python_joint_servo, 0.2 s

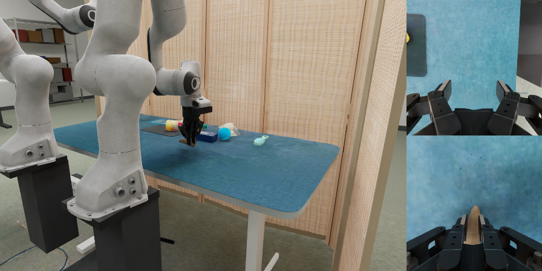R joints 0 12 9 -150 -6 161 69, 427 -175 50, 0 0 -100, -99 16 0, 15. L joints -1 -35 2 -152 -6 117 48, 354 234 299, 0 -12 -99, -100 -1 0, 63. Camera -459 -858 400, 79 55 -28, 58 -82 0
right.servo_j([-0.006, 0.207, 0.156, -2.615, -0.112, 2.819, 1.203])
right.gripper.move(0.015)
left.servo_j([-0.024, -0.610, 0.041, -2.655, -0.105, 2.042, 0.838])
left.gripper.move(0.063)

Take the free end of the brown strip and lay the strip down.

right.servo_j([-0.010, 0.075, 0.206, -2.613, -0.043, 2.688, 1.149])
right.gripper.move(0.000)
left.servo_j([-0.101, -0.427, 0.108, -2.622, -0.284, 2.185, 0.937])
left.gripper.move(0.052)
